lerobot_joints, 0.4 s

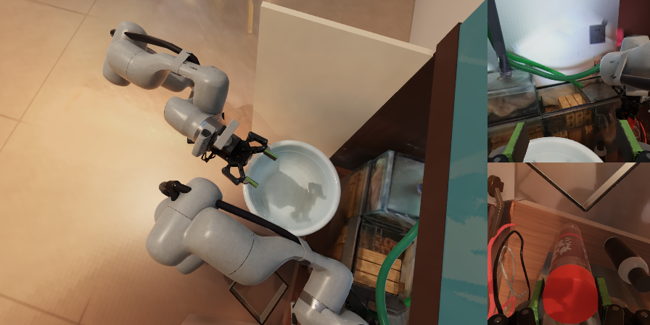R joints -54 -21 21 -134 7 112 144, 369 -531 318, -5 0 -100, 1 100 0, 53. L joints -20 -63 -34 -153 31 183 -60, 211 -132 631, 80 -61 -3, -61 -79 -2, 88. Camera 137 -314 1310, 1 30 -95, 100 -5 0
{"right_j1.pos": -54.1, "right_j2.pos": -21.2, "right_j3.pos": 21.4, "right_j4.pos": -134.1, "right_j5.pos": 7.0, "right_j6.pos": 112.3, "right_j7.pos": 143.9, "right_grip.pos": 61, "left_j1.pos": -20.1, "left_j2.pos": -63.4, "left_j3.pos": -33.7, "left_j4.pos": -153.2, "left_j5.pos": 31.5, "left_j6.pos": 183.2, "left_j7.pos": -59.5, "left_grip.pos": 100}

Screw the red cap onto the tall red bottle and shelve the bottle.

{"right_j1.pos": -54.2, "right_j2.pos": -19.5, "right_j3.pos": 21.8, "right_j4.pos": -135.7, "right_j5.pos": 6.9, "right_j6.pos": 115.9, "right_j7.pos": 144.1, "right_grip.pos": 16, "left_j1.pos": -20.1, "left_j2.pos": -63.4, "left_j3.pos": -33.7, "left_j4.pos": -153.2, "left_j5.pos": 31.5, "left_j6.pos": 183.2, "left_j7.pos": -59.5, "left_grip.pos": 100}
